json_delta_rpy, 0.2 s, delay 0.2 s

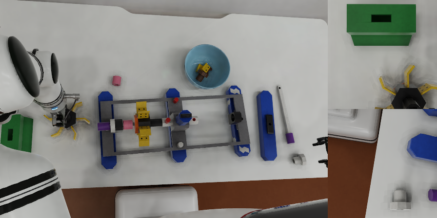R 200 -429 100, 2 1 -100, 98 22 2, 47. L 326 330 113, 0 2 -100, 100 0 0, 35. Camera 153 197 892, 23 -17 -96, -5 -98 17

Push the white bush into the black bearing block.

{"right": {"position": {"x": -4.1, "y": -5.1, "z": -1.1}, "rotation": {"roll": -0.1, "pitch": 0.7, "yaw": -1.0}, "grip": 0.84}}
